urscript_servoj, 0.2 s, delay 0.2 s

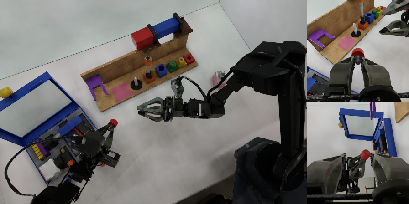R joints 11 36 49 -47 -87 94, 351 -50 148, 52 85 -1, -5 1 -100, 45. L joints -18 15 54 43 -47 -9, 351 70 136, 56 -68 -47, -81 -57 -13, 11. Camera 153 15 763, 31 -17 -94, -51 -86 -1
servoj([0.1896, 0.6275, 0.8604, -0.8168, -1.5130, 1.6449]) # right
rq_move(85) # right
servoj([-0.3140, 0.2690, 0.9481, 0.7426, -0.8156, -0.1493]) # left
rq_move(215) # left

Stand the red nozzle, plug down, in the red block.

servoj([0.1905, 0.6228, 0.8615, -0.8125, -1.5198, 1.6407]) # right
rq_move(89) # right
servoj([-0.2759, 0.3882, 0.8829, 0.8455, -1.0182, -0.1785]) # left
rq_move(255) # left
